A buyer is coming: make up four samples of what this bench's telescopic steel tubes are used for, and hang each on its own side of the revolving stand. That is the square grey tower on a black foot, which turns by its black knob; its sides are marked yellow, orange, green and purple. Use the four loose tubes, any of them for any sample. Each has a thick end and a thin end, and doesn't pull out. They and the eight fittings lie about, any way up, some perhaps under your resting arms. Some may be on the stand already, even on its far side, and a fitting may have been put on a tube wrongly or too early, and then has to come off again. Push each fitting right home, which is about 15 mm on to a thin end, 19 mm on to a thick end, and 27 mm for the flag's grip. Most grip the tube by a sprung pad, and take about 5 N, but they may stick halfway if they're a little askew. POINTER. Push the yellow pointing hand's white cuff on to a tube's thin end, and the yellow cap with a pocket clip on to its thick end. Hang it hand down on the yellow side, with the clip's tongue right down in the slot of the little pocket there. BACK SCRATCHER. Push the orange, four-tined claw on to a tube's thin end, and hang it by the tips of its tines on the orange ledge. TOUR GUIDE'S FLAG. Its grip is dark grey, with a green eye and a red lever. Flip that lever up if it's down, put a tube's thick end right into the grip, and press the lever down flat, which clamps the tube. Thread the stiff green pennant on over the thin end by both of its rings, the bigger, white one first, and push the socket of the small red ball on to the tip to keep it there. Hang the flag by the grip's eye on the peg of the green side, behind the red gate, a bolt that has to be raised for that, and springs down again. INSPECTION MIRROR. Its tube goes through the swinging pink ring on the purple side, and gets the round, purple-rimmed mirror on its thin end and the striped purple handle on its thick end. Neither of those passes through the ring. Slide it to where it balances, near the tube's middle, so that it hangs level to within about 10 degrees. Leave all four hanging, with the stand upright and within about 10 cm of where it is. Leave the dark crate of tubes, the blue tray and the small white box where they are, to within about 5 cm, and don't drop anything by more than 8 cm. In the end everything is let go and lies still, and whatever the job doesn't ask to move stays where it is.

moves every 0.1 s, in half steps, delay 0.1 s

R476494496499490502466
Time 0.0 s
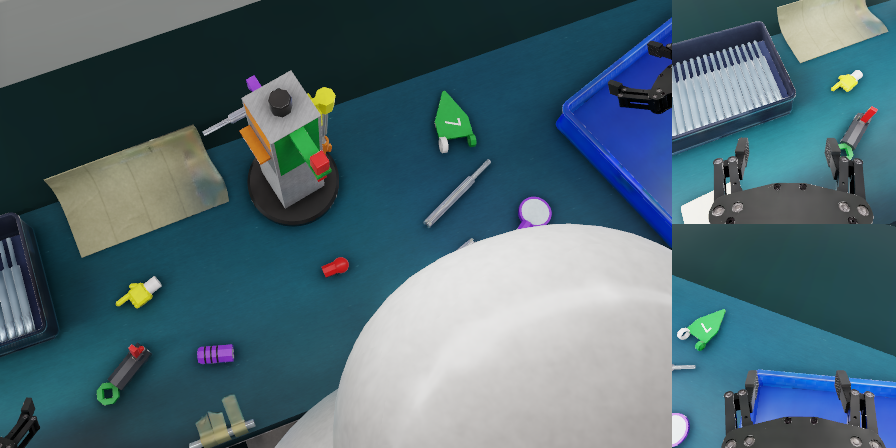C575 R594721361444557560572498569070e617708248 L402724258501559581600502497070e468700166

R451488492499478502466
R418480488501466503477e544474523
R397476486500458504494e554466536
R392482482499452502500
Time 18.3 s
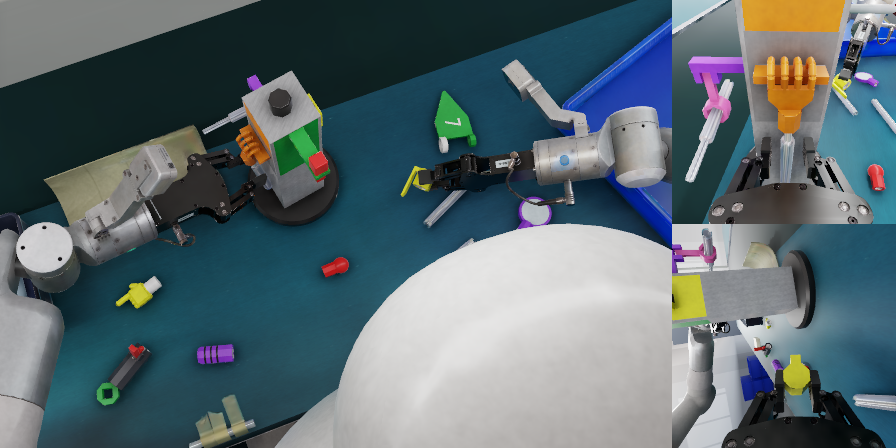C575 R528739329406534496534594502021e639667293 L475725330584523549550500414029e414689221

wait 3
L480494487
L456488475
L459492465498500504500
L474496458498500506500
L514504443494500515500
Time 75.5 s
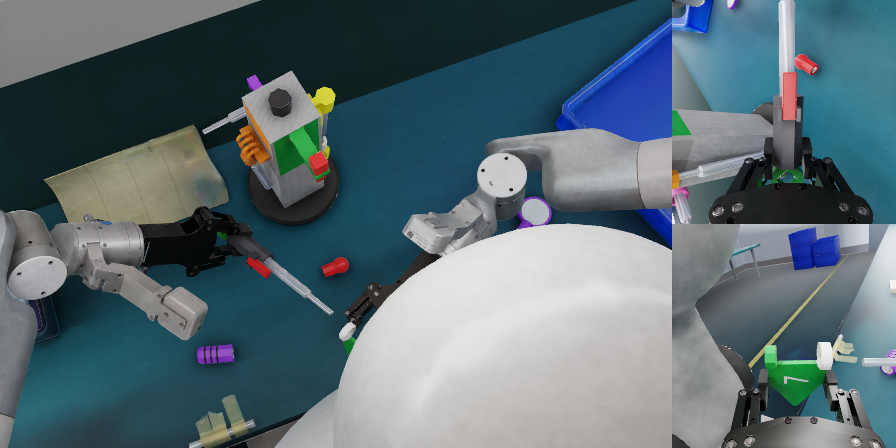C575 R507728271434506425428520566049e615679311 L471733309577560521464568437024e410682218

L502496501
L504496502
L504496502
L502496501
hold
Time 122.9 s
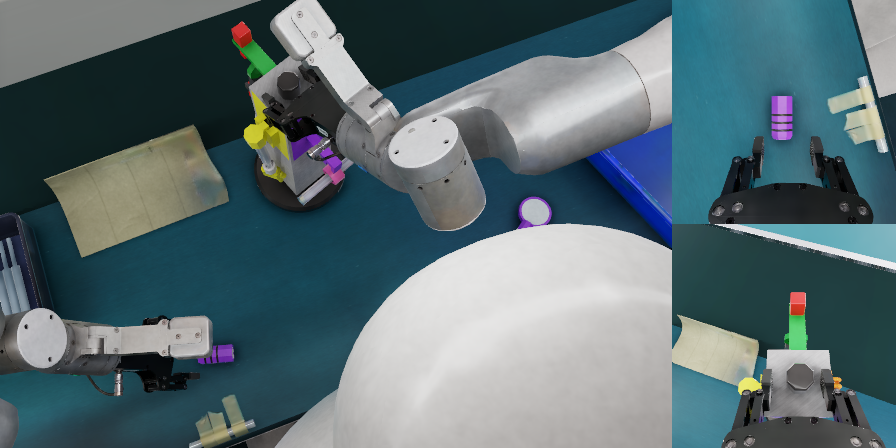C575 R487688338449561561576499565044e595642327 L454746274550587503507500400043e406667197

R521470472e514456493
R512482483e507462494
R503490497
hold
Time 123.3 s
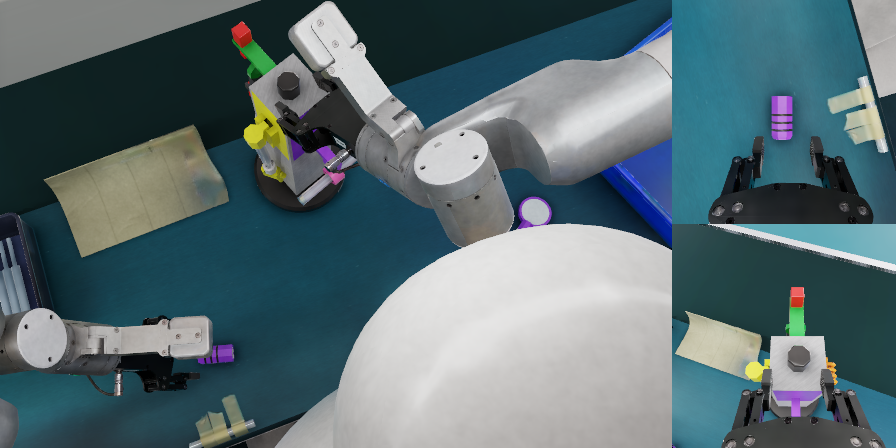C575 R491684334448560561576499565044e598637326 L454746274550587503507500400043e406668197

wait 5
L511522505
L522542510
L529548508
L528546506
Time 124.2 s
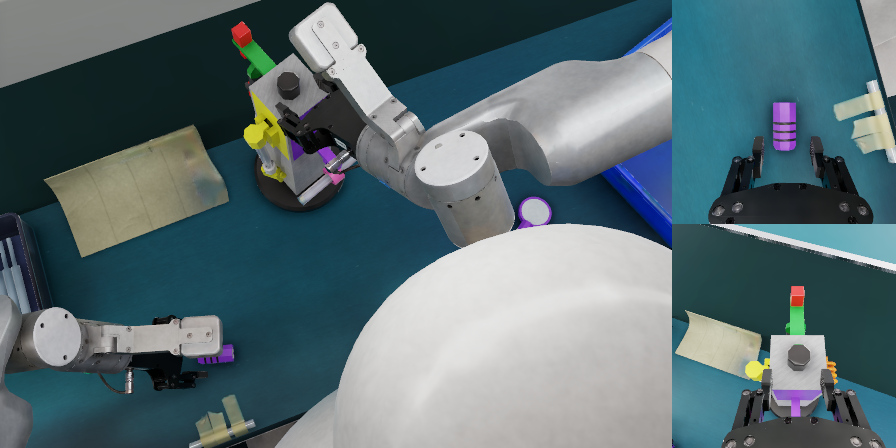C575 R491684333448560561576499565044e598637326 L456752274549587503507500400043e407671198

L516526503
L506508501e498498506
hold
L496500505
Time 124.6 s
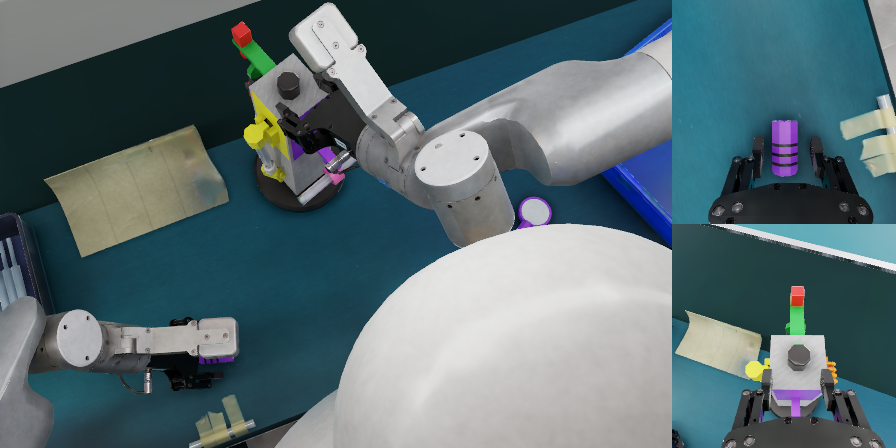C575 R491684333448560561576499565044e598637326 L459756274550587503507499400043e408675199

L498500506
L497500503
hold
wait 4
L500500500500500500460
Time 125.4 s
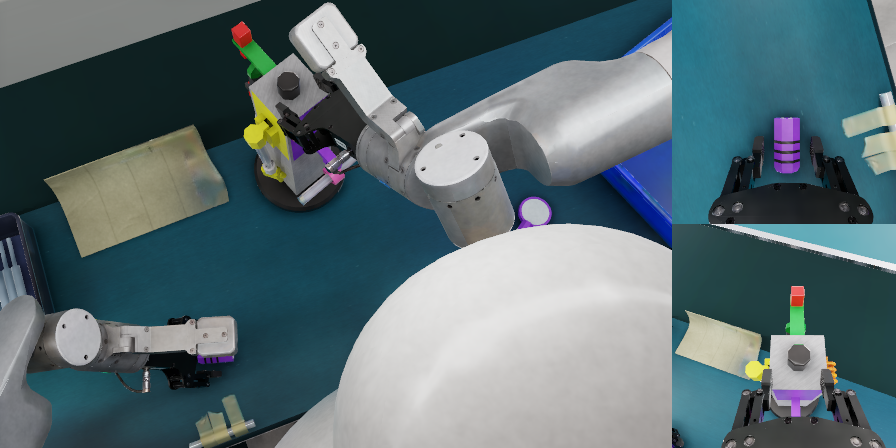C575 R491684333448560561576499565044e598637326 L459756275550587503507500400043e408674200

L500500500500500500460
L500500500500500500471
L500500500500500500479
L500500500500500500479
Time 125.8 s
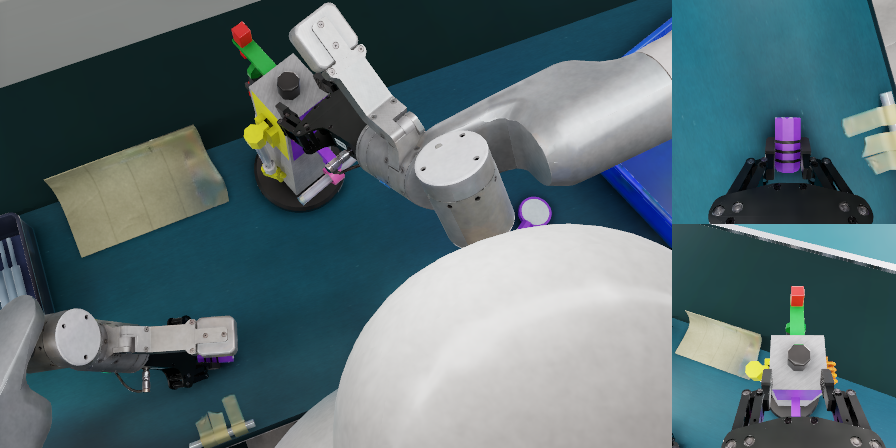C575 R491684333448560561576499565044e598637326 L459756275550587503507500400022e408674199

L500500500500500500479
R499496502502498501481 L502478501
R497494501502496501481 L504454502
R491470505509480504488 L509452510496494498490
R485446509517462507500e566474474 L514462519493488497490
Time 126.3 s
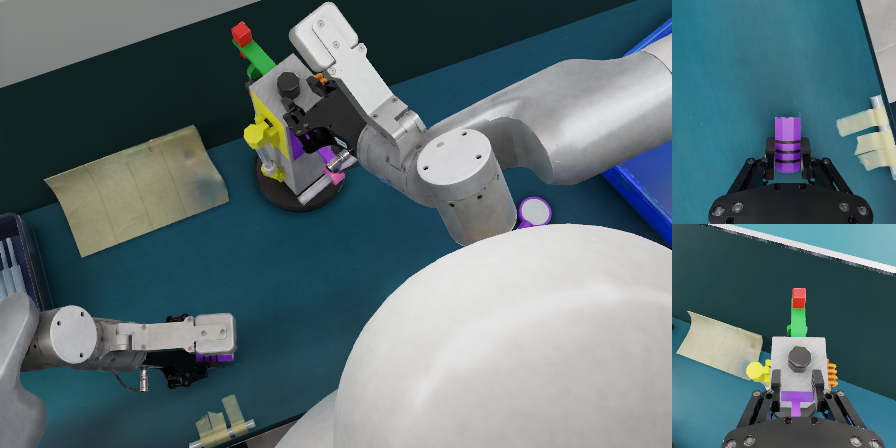C575 R490683333445558559572499569027e600637325 L459751275550587503508499400022e407673200

R493432521526454509500e590482463 L523464527491486496490
R499426528534450508500 L530462532491484496490
R511444529539454506500 L532460536492484494490e496504535
R518452534545458506500 L530460537492484494490e493498536
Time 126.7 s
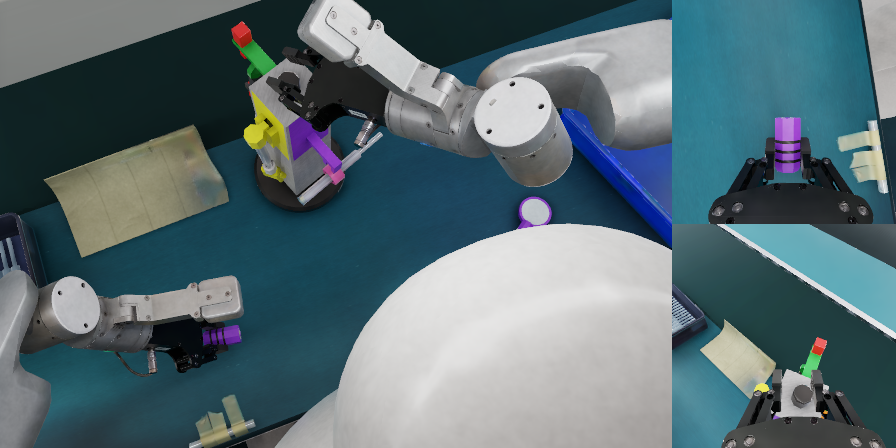C575 R487667336419540543539481590026e618635316 L465743281553585502521489403022e407675204

R527478529547462503500 L520464539494482499490
R535488530551468503500 L525464539494482499490
R541512522553476499500e551536459 L528466536493482497490
R542528518553482499500e543538462 L528466536495482496490e498500534
